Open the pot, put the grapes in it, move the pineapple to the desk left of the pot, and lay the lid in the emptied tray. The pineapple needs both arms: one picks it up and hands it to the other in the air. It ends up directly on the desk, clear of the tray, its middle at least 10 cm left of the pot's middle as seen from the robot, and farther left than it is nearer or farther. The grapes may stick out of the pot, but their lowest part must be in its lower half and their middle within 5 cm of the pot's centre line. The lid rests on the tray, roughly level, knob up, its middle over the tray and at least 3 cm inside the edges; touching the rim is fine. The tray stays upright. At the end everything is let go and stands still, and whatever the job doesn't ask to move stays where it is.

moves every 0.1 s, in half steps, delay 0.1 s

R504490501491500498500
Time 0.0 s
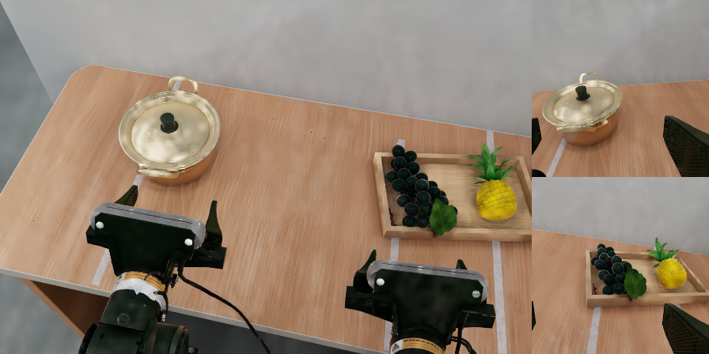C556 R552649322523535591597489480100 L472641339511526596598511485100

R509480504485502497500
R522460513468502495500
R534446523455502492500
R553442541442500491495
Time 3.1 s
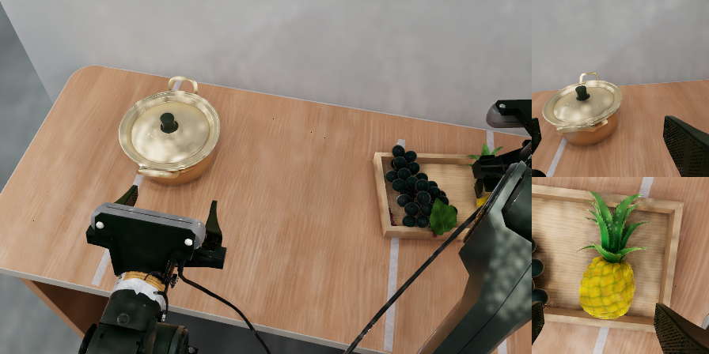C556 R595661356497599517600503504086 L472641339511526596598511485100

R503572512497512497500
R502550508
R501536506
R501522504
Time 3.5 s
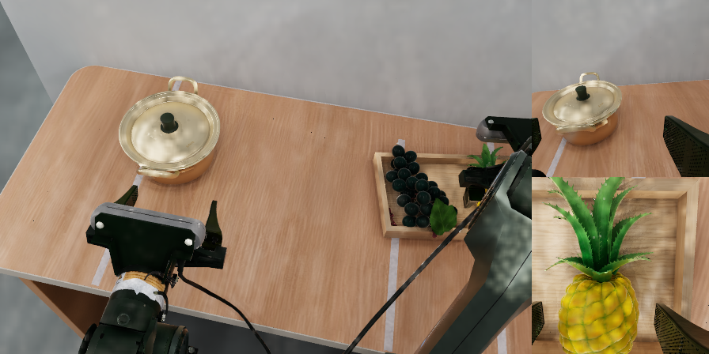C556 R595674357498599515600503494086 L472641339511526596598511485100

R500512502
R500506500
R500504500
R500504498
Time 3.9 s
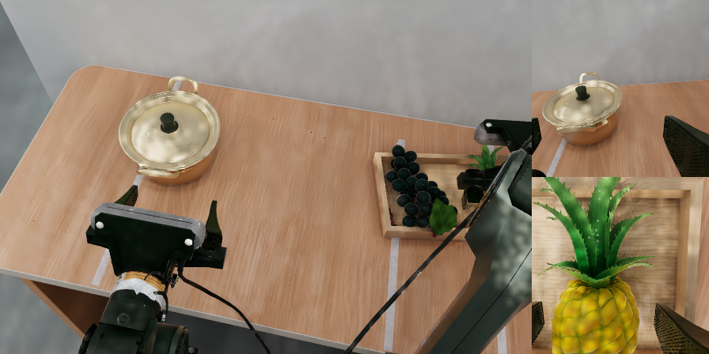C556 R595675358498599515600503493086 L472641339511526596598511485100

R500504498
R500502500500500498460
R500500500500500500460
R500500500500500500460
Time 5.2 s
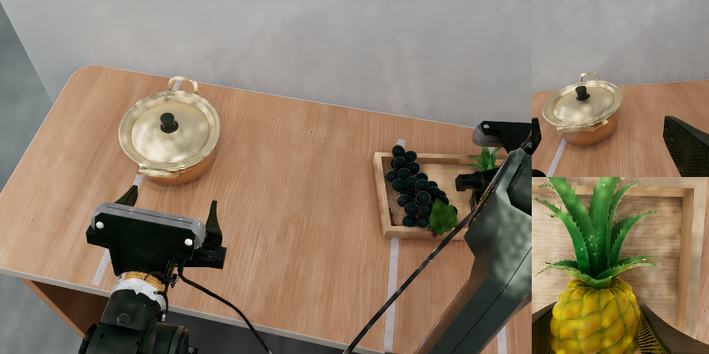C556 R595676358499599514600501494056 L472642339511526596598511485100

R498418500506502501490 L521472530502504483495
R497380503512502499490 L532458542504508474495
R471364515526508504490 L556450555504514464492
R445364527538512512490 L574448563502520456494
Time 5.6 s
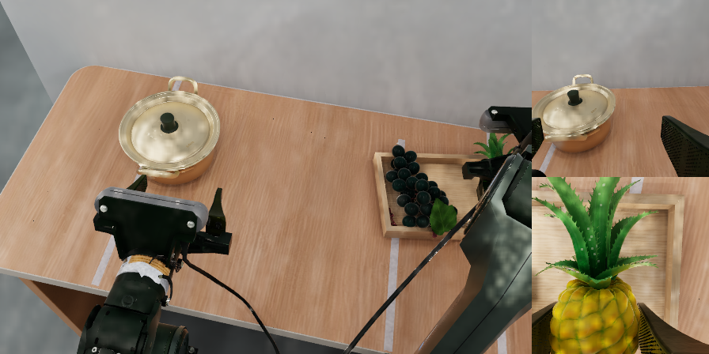C556 R594665358500599517600501494056 L475639344516527595598503483095

R403410541535518529490 L588460562497524451492
R370454551528518541490 L594470558495526450494
R345484550518518551477 L593486548488528449493
R338490546515518554477 L597494537487532452495
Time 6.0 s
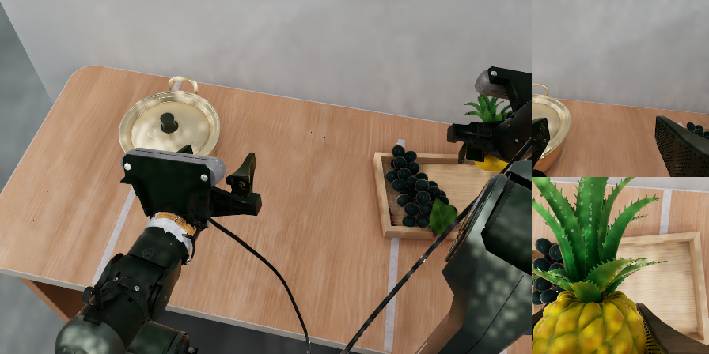C556 R580652364489594533598517486054 L489635354534525591593478471085

R341482541513520555477 L598504524483534455493
R342474537511522555490 L592508518481532455495
R344470528507524556490 L583510512480528457495
R345468522503524557479 L575510505479526462500
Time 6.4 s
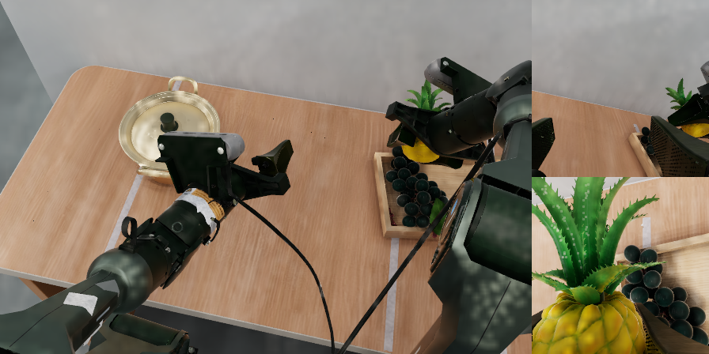C556 R556653369468587538588542478053 L501636358551524582581456462078

R366468515500522551479 L562510500481522470500
R383468509499520548479 L551508498483518473500
R415470505498516535490 L538506497489514480500
R437474504498514527490 L530502497492512483500
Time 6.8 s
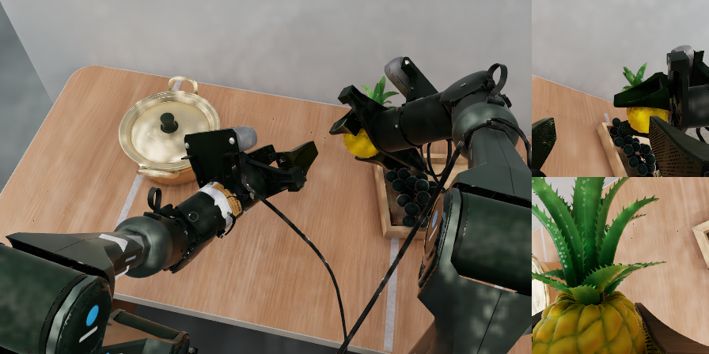C556 R531650371449575542568565466052 L512640359566524572566436460075

R464478504502508516490 L520498497496508491500
R482480504502506510490 L512496499499504494500
R493482504503502505490 L506496501
R497484503 L506496501
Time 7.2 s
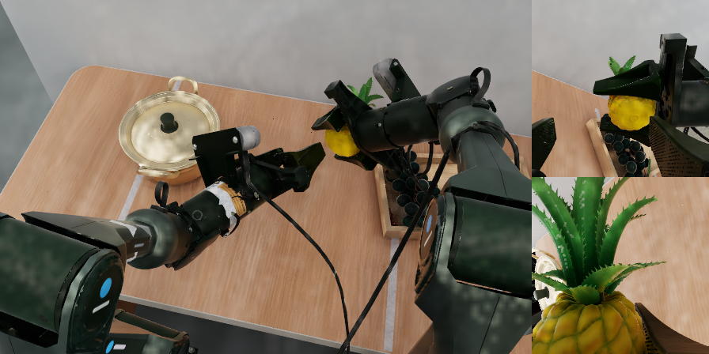C556 R525649371445572543561569462052 L514641358569523569562432460075

R497484503 L504494501
R497484503 L504494501
R497486503 L502494501
R499490502
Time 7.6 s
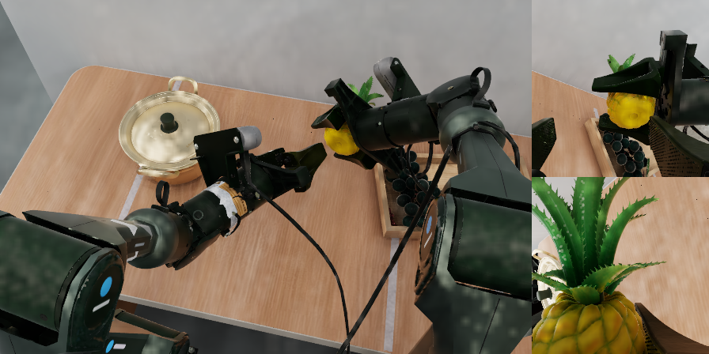C556 R525648372445571544560570462052 L515640358569522568562432460075

R500494502
hold
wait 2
R500506502498500492490
R501516504494498485490
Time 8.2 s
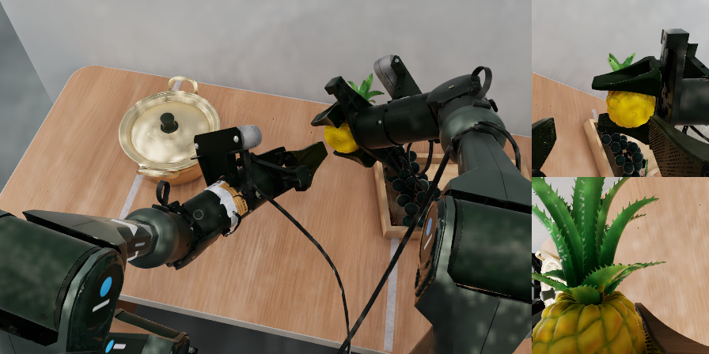C556 R525648372445570544560571462052 L515640358570522568561432460075

R502536510486498468490
R507556513479496454490
R510574518472496443490
R514584517469496437490
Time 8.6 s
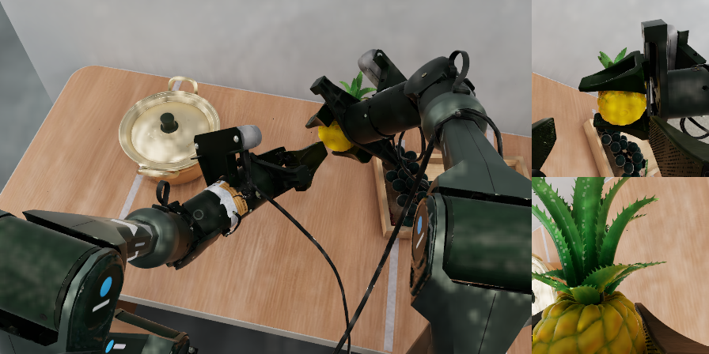C556 R524651373456581538572557461052 L515640358570522568561432460075

R516590517467496436490
R518590516466496434490
R518596514469496439490
R519602512474498442490
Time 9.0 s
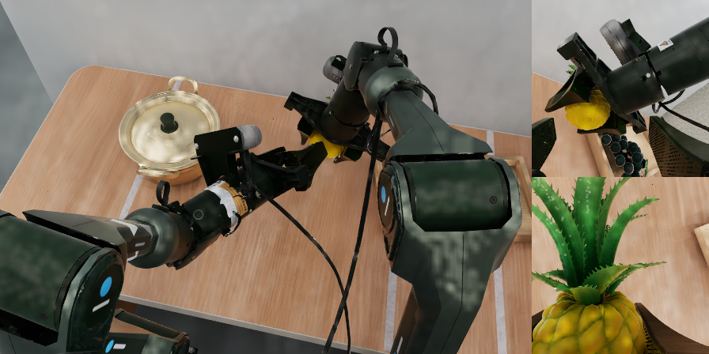C556 R525664376486597521588522458052 L515640358570522568561432460075

R518594506483500461490
R515580503490500476490
R511558502497500488490
R509546502501500494490
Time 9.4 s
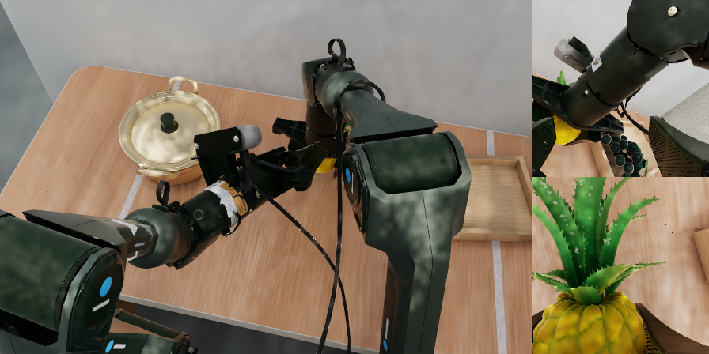C556 R526676377505599512591501458052 L515640358570522568561432460075

R508534498
R507524496
R507518496497500495514
R507518496497500495511
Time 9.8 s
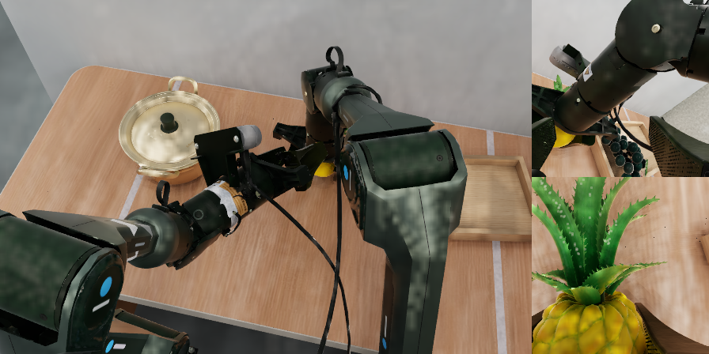C556 R527679378505599513591501458053 L515640358570522568561432460075

R507516496497500495507
R507516496
R505512497
R503508497
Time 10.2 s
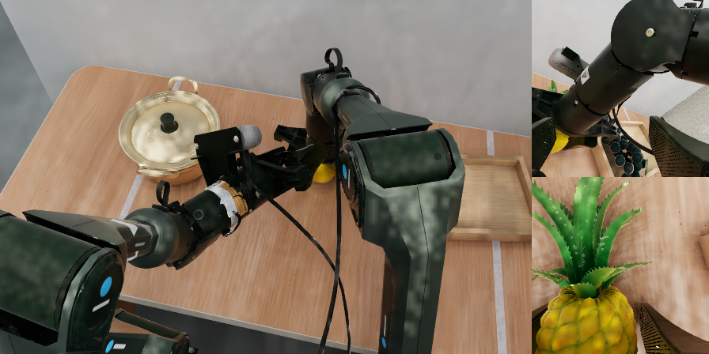C556 R527680378507599512591499458063 L515640358570522568561432460075

R501496496
R501486496
R501480494498500500506
R499472494500500500506
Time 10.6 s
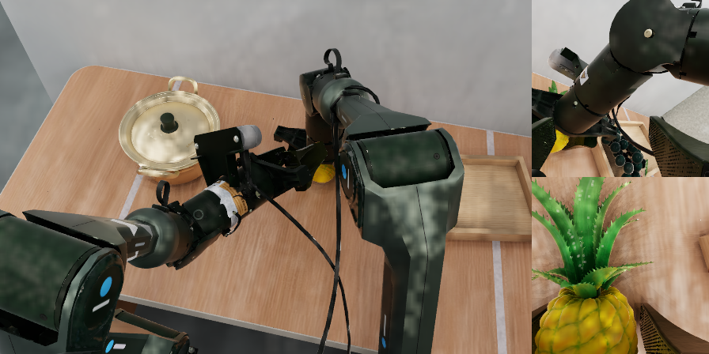C556 R528680378507599512591498459063 L515640358570522568561432460075

R499474496
R498478500
R499482502
R498484500
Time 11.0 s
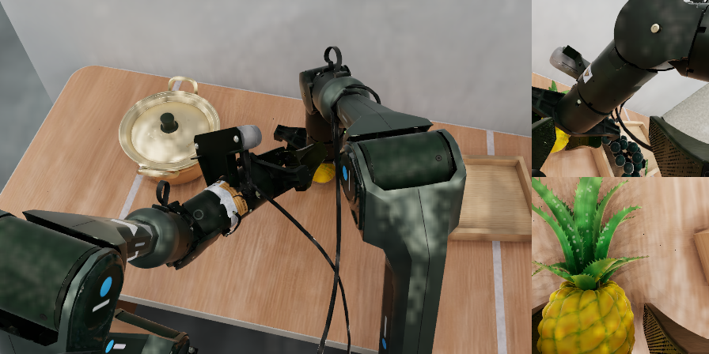C556 R528679377508599512591498459068 L515640358570522568561432460075

R499484502
R500484502
R500488502
R500492500
hold
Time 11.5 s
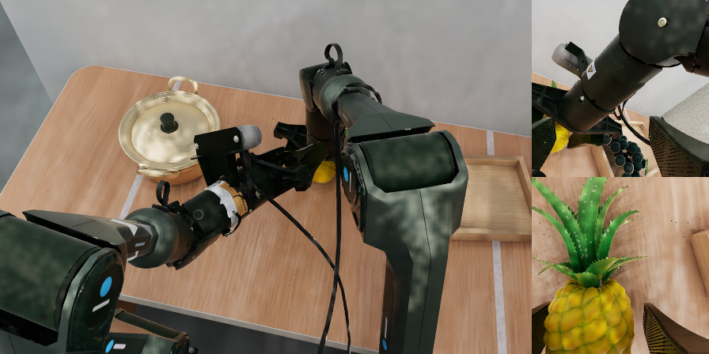C556 R527677377508599512591498459068 L515640358570522568561432460075

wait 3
R496502501
R492502502
R492500502
R494502499
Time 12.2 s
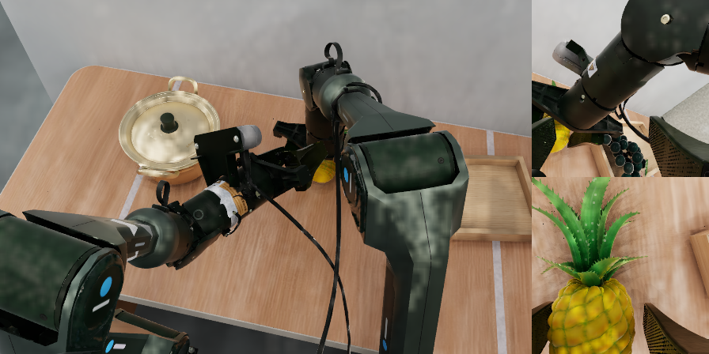C556 R527677377508599513591498459068 L515640358570522568561432460075

R496504499498502500495
R498504499498502500495
R498504500498500500490
R498504500498500500490
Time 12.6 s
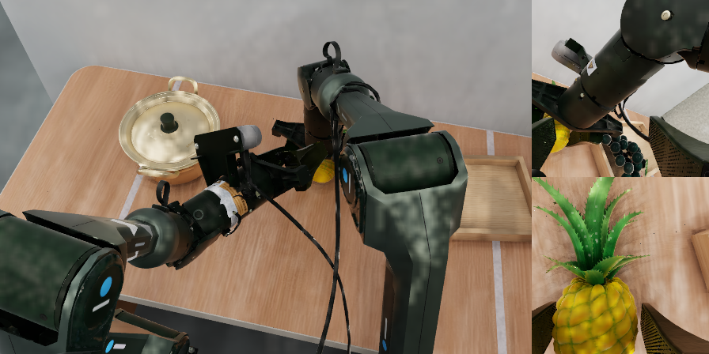C556 R527676377508599513591498458062 L515640358570522568561432460075

R498504500498500500490
R498506499498500500490
R500506498498500500490
R500504498500500500495
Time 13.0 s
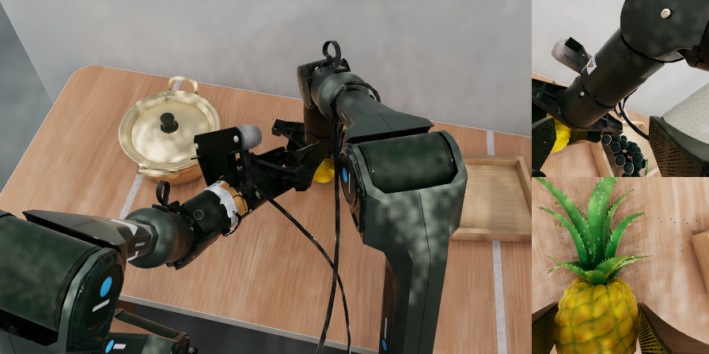C556 R527676377508599513591498458056 L515640358570522568561432460075

R500504498500500500495
R500484498500500502495
R499462496499500502505
R498432492509502521500
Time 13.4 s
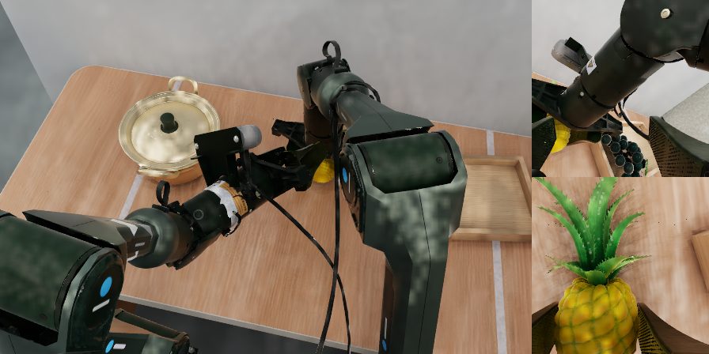C556 R527676377507599512591498458056 L515640358570522568561432460075

R499406488519504539500
R499400488529506555500
R502410489533508562500
R500420490535508564500
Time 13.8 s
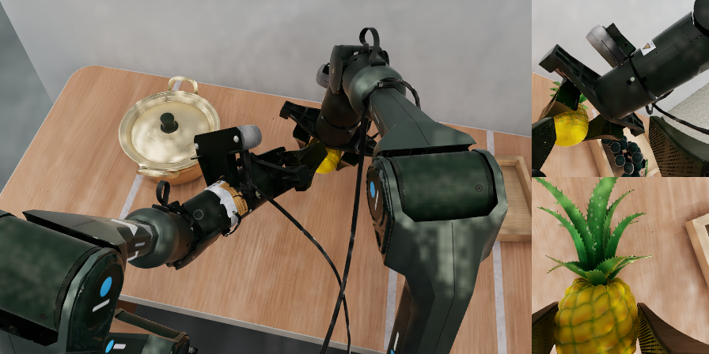C556 R525664374486597519587521456056 L515640358570522568561432460075

R500422490535508564500
R498428492534506556500
R501434494532506548500
R499448494525504535500
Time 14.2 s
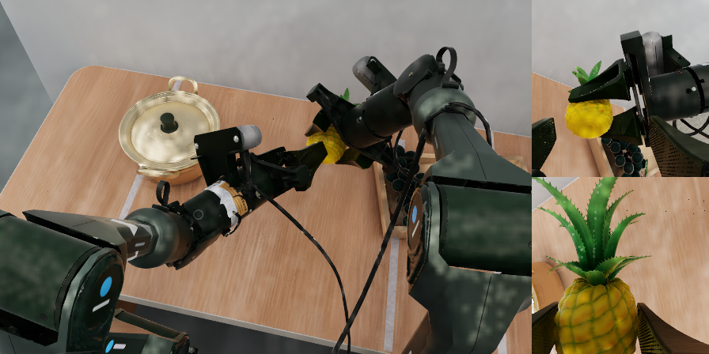C556 R525654372458584534573554457056 L515640358570522568561432460075

R501460494518504527500
R499474494512502516500
R501482496508500506500
R501488498
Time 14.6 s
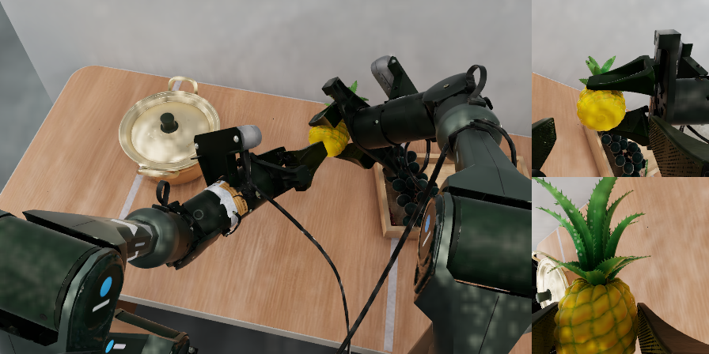C556 R524649372445571544560570461056 L515640358570522568561432460075

R501490498
R503490497
R503490497
R501492498
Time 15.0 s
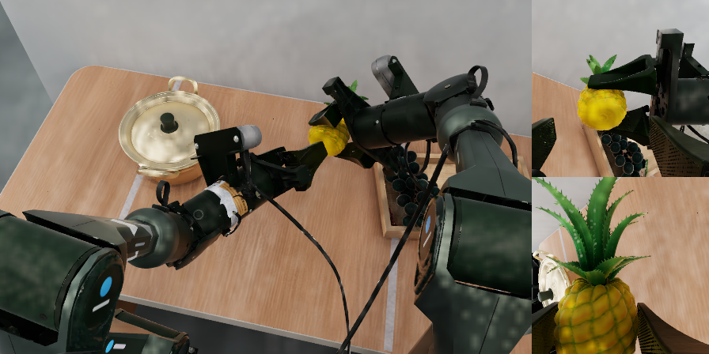C556 R524648372445571544560570462056 L515640358570522568561432460075

R500494498
R500498498
hold
hold
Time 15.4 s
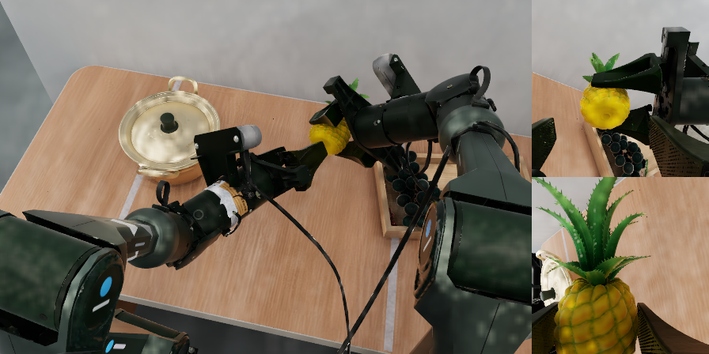C556 R524647372445570545560571463056 L515640358570522568561432460075

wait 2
L513506511
L525510521
L544514539
L555516553
L551514550
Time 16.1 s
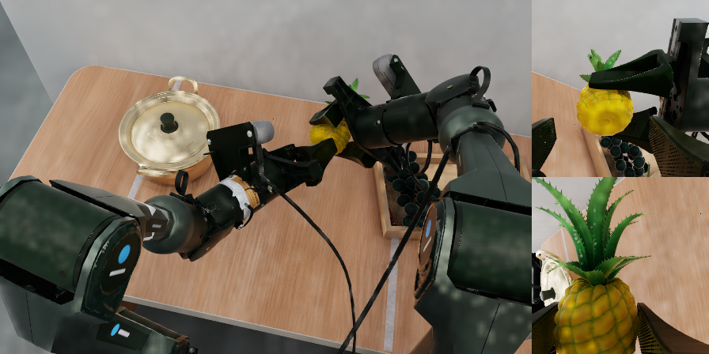C556 R524647372445570545560571463056 L520642362570523568561431460075

L543510543
L530504530
L523504521
L513502511
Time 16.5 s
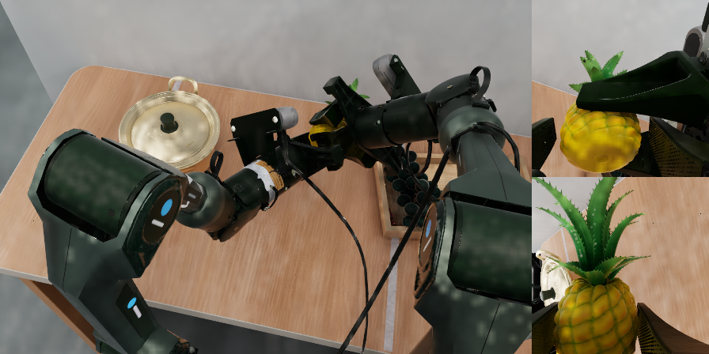C556 R524647372445570545560571463056 L527644369570522568561432460075

L505502505
hold
hold
L502498500502502500460
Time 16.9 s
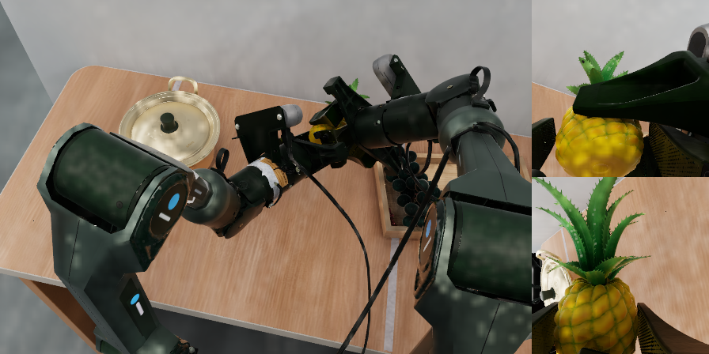C556 R524647372445570545560571463056 L528645370569523568561432460075

L502498500502502500460
L502498500502500500470
L502498500502500500474
L500500500502500500475
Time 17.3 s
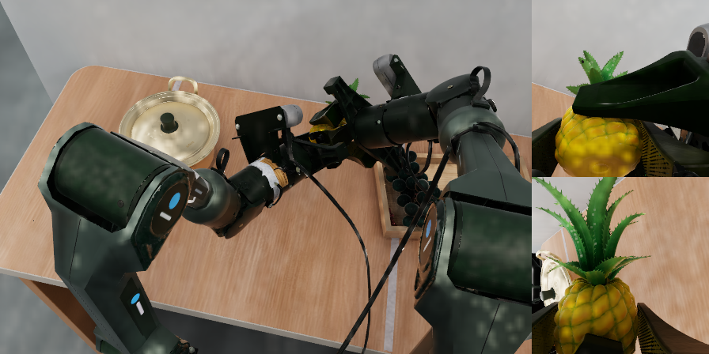C556 R525647372445570545560571463056 L528645370570522568561432460056

L500500500500500500475
hold
hold
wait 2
R500500500500500502525
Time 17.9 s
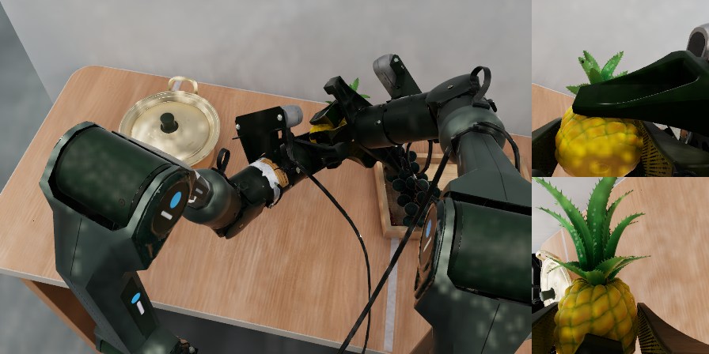C556 R525647372445570545560571463056 L528645370570522568561432460056

R500500500500500502525
R500500500500500500514
hold
hold
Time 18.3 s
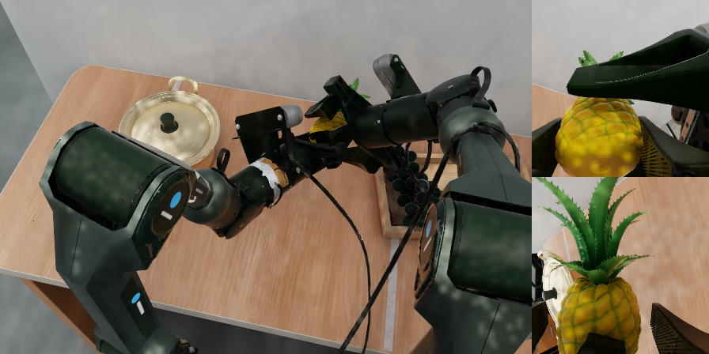C556 R524647372444570545559571463080 L528645370570522568561432460056

hold
R512488491504500499500
R525474482506500499500
R552456465513494493505 L483496508503494503490
R569446451515488486505 L467492518506488507490
R573480452511474467507 L429486531510476516490
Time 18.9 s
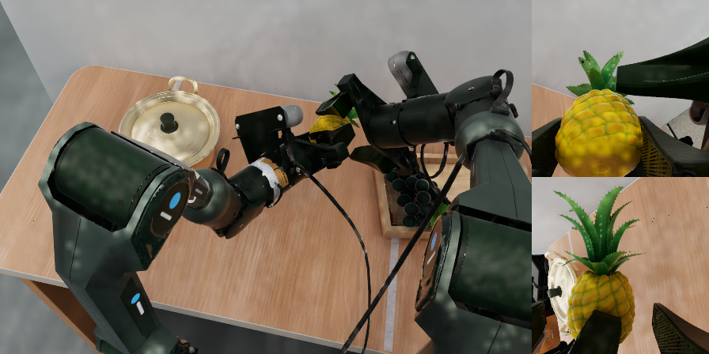C556 R528643370445568548559572465083 L528645370569522568561432460056

R569514459503464452505 L397484542511466522490
R566540474497458443505 L368484543511458528490
R565550481492456440500 L353484538510454533490
R569554488490456441500 L345486524508452533490
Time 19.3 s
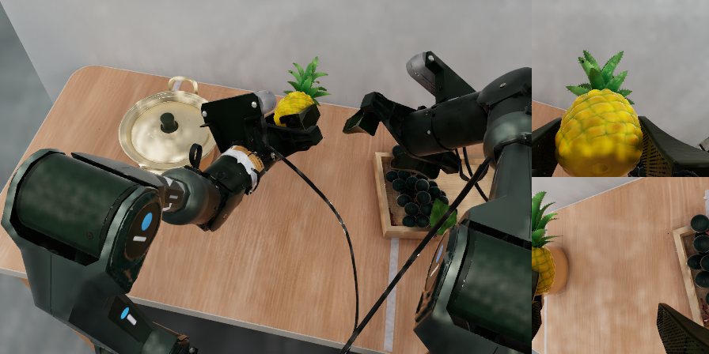C556 R541642363455579541581556482091 L512640378552523582576444468056

R572554492488454441500 L343488512504452534490
R575546495489454443506 L340492500502452534490
R578538498489454443506 L340496494498454535490
R570530502488460449505 L340500494496456536490
